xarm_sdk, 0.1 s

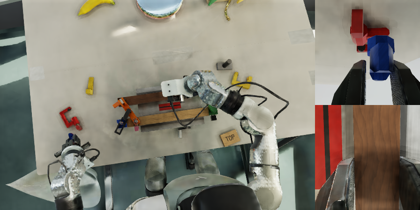R 327 23 83, 0 42 -91, 100 4 2, 30. L 207 397 76, 57 29 -77, -45 89 1, 16. Camera 176 101 833, 16 -2 -99, -10 -99 0
right.set_servo_cartesian([326.7, 23.4, 82.9, 178.9, -24.9, 92.9])
right.set_gripper_position(311)
left.set_servo_cartesian([206.9, 396.8, 76.1, 179.2, 40.0, -154.0])
left.set_gripper_position(167)

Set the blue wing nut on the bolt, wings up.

right.set_servo_cartesian([326.8, 23.2, 82.9, 178.9, -24.9, 92.9])
right.set_gripper_position(0)
left.set_servo_cartesian([215.8, 360.9, 96.9, 180.1, 40.6, -158.8])
left.set_gripper_position(0)
